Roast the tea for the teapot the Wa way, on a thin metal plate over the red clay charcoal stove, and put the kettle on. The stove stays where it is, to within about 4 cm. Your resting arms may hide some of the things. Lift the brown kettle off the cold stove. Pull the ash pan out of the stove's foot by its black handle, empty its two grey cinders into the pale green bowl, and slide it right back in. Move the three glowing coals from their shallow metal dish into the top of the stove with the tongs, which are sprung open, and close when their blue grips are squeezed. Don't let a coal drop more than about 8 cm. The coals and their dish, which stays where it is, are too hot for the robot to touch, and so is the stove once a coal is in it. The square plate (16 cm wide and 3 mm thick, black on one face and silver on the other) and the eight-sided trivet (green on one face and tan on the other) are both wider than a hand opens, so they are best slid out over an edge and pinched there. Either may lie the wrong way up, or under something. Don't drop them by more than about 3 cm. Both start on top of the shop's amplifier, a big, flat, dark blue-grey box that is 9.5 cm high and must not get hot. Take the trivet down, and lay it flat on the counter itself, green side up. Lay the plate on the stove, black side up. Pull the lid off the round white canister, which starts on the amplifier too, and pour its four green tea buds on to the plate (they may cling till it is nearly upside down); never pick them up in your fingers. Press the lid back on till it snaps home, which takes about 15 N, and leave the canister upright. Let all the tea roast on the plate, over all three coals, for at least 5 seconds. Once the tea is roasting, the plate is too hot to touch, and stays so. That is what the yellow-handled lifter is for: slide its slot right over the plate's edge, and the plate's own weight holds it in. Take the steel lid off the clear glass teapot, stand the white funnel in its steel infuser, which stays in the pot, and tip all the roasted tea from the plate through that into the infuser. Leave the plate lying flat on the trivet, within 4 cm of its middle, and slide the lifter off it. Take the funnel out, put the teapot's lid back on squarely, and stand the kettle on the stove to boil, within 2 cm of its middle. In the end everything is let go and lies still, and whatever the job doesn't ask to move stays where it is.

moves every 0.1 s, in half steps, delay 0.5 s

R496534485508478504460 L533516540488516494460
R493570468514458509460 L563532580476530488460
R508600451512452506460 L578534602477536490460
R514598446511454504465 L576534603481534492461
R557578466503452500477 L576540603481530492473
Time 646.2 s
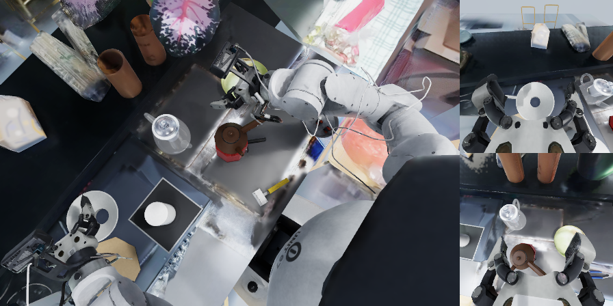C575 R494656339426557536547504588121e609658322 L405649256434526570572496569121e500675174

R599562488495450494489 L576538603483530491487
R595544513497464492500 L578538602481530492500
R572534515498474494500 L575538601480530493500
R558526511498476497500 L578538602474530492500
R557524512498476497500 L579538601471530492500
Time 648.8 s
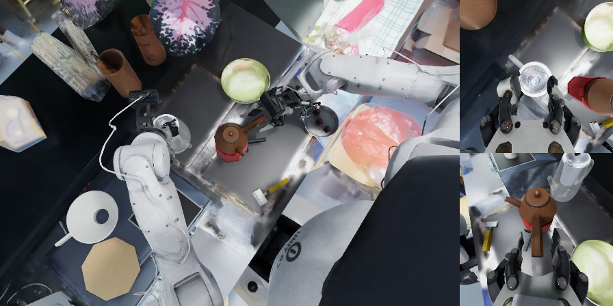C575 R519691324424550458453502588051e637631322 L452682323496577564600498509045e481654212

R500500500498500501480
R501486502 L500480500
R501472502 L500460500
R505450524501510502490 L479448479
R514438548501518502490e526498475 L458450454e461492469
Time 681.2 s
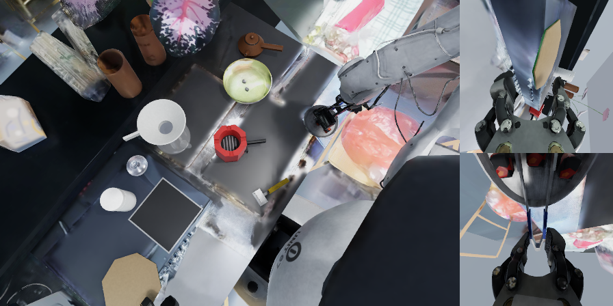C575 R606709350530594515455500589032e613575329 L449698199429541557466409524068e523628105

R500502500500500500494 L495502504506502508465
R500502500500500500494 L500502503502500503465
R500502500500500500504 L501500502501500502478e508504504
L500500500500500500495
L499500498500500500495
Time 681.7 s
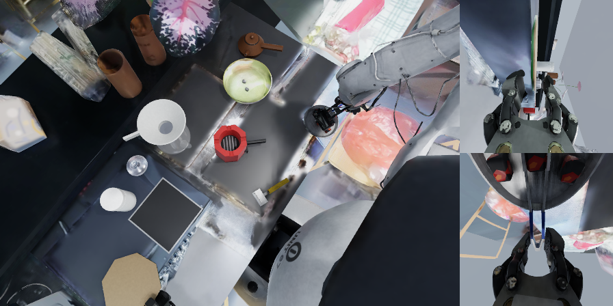C575 R606710350530594516454500589028e613577331 L447697200426500567499400499035e530642112

L499500498500500500495
R498484501
R498470501
R476446495
R454430490498500501500
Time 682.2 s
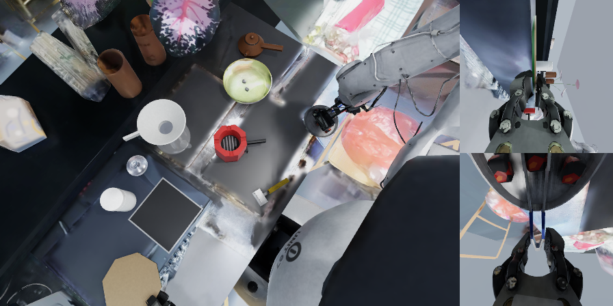C575 R606711350530594515455500589028e613577331 L447698201426497567501400497006e530644114

R411428485500496503500 L508488497e521494501
R384434480 L514476492e530484497
R370440471498494504500e486502505 L532452519498504517495
R374442470498494504500e478506511 L548434549496508531495
R372446467 L552426561491508542495
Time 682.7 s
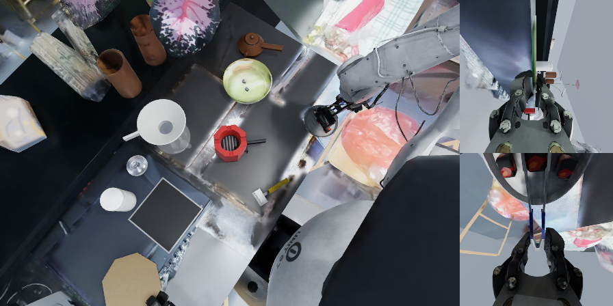C575 R604704349531594515455501589028e612572328 L447698201426497567501400497006e531644114

R372450467 L552426561485510549495
R371460465 L536438541479510549495
R369470464 L521450521475508549495
R369488459 L512462506471508547495
R367502458502496499500 L506468498470508546495
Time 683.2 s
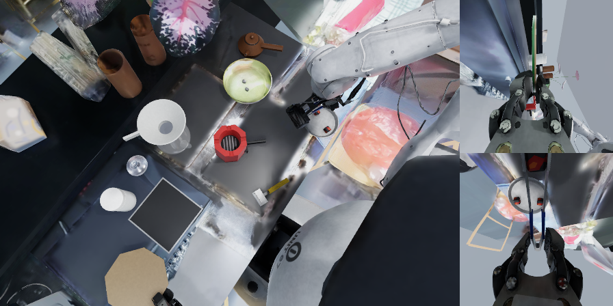C575 R576687343530594514454501589028e606568327 L454688207431489571517401501006e538644116

R380526458 L501476492467508545495
R390542461503496498500 L499480488464508545495
R428550472 L498484491465508547495
R455550481e440540498 L499486496467510545495
R484538492 L503488500470510546495e480486480
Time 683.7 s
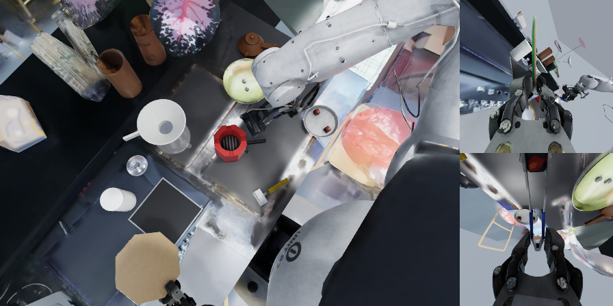C575 R543680334528595515454500589028e582567328 L463676215447480582558421518006e547644120

R494524495 L507488502472510549495e479484479
R499510498 L516492505474514548495
L518494504476514548495
L522496503478514550495
L525500503480516550495
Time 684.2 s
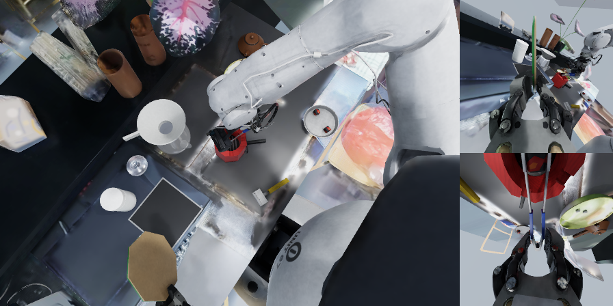C575 R523689327529594517452499588028e559574325 L463673213462488592586460531006e547642118

L531502504483518551495
L535504503483518551495
L541510504486520551495
L546512505489524551495
L548520504489524551495
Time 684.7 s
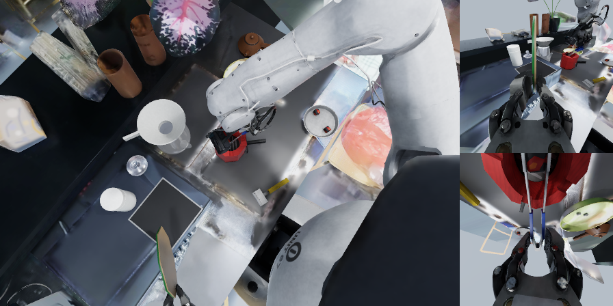C575 R523691327529594517452500588028e557576326 L468673214477497597597509523006e543639115

L551524504489522551495
L549528505490522550495
L548530506490524550495
L543536507490524550495
L539540508490524550495
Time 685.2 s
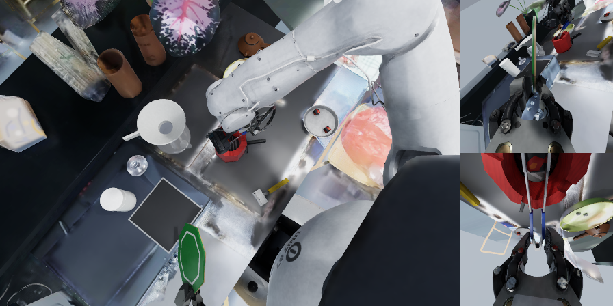C575 R523691327529594517452500588028e557576326 L478676215496505600583556501006e539636112

L532548509493524550495
L524556509493524550495
L512566509494520548495
L499568508497518545495
L493554508499514531495
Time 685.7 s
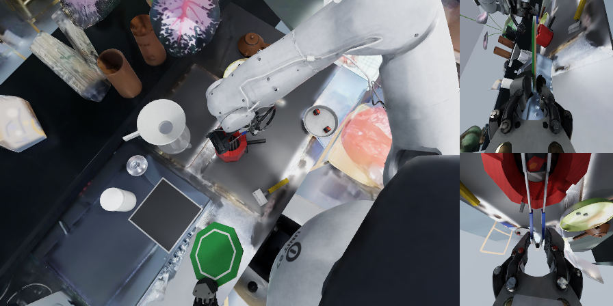C575 R523691327529594517452500588028e557576326 L489685216511519598546586478006e536635110

L490536507501508517495e461512502
L495516506502504509495e469500496
L504506502
L504498502
hold
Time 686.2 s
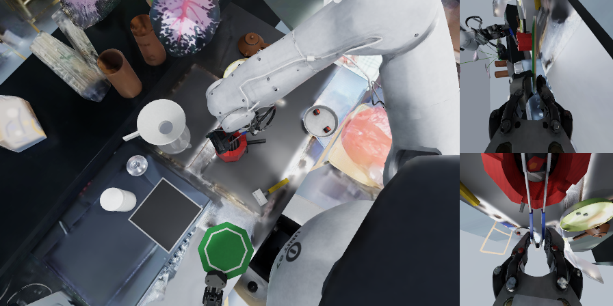C575 R523691327529594517452500588028e557576326 L492701217519532593501595467006e531640111

hold
hold
hold
hold
R500502500500500500506 L501520502
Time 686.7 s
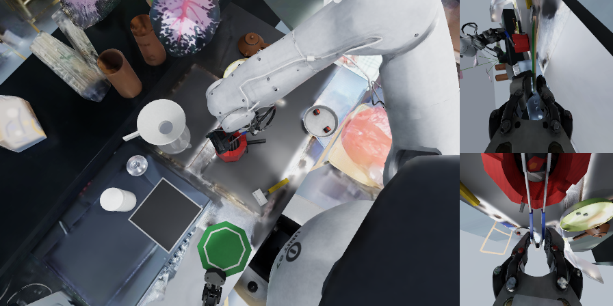C575 R523691327529594517452500588028e557576326 L491704217519533592495594468006e526642111

L502542503
R500502500500500500509 L501540504
R500504500 L498524504e472504499
R500504500500500500506 L497510502500500500540e467492493
R502504499 L502506499499502498540
R501504502500500500508 L503502500493500500540
L501502502487500502540
